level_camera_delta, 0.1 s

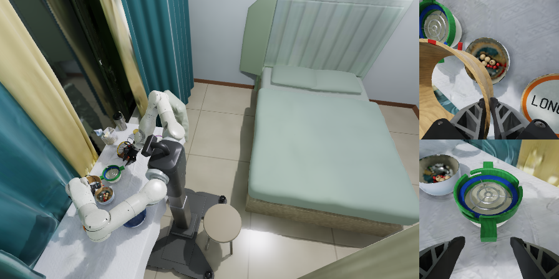R -631 1407 916, -61 69 -39, -54 0 84, 54. L -740 1304 612, -15 95 27, 45 31 -84, 3. Camera 1519, 0 78 63, 100 0 0

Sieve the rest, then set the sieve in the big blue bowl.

R497502500500500500492 L501502505500500500497
